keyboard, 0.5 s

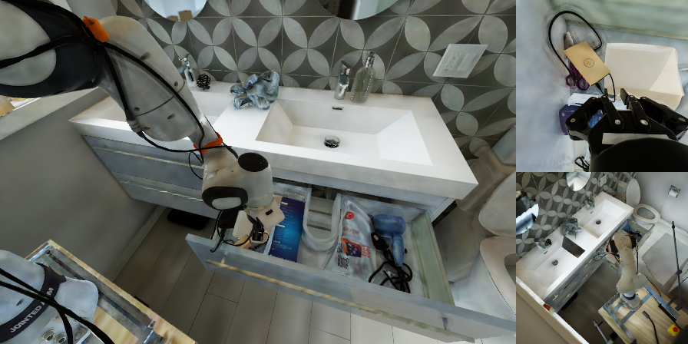R -25 669 358, 1 100 0, 17 0 98, 35. Camera 451, -4 71 70, 100 5 0

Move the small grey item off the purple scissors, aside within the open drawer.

> f6 x1
